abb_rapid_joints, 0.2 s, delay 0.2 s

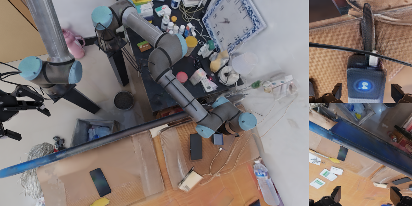R joints 45 -127 110 -95 -71 -40, 371 -278 614, 49 -2 -87, 1 100 -1, 87. L joints 85 -11 15 -101 -92 36, 947 263 149, 12 -5 -99, 66 75 4, 88. Camera 623 -97 1041, -12 24 -96, 73 68 8
T_ROB_R: MoveAbsJ [45.2,-127.5,109.8,-94.9,-70.6,-40.4], vmax, fine, tool0;
T_ROB_R: g_MoveTo 87.4;
T_ROB_L: MoveAbsJ [84.9,-10.5,14.6,-101.4,-92.4,36.4], vmax, fine, tool0;
T_ROB_L: g_MoveTo 87.6;

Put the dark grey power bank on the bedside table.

T_ROB_L: MoveAbsJ [84.8,-9.5,13.9,-101.7,-92.3,36.3], vmax, fine, tool0;
